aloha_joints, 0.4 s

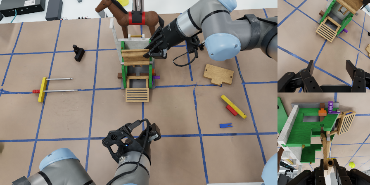R joints 93 -71 96 -118 -47 96, 594 -30 222, 0 69 -72, -100 2 2, 23. L joints -139 -85 -135 -19 116 285, 299 3 196, 63 -6 -77, 40 -83 39, 71. Camera 175 -20 791, 40 4 -91, -2 -100 -5
[-2.431, -1.486, -2.358, -0.328, 2.029, 4.980, 0.81, 1.618, -1.236, 1.671, -2.061, -0.817, 1.669, 0.26]

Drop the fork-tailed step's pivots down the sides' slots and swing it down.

[-2.431, -1.486, -2.358, -0.328, 2.029, 4.980, 0.81, 1.612, -1.205, 1.670, -2.125, -0.800, 1.686, 0.00]
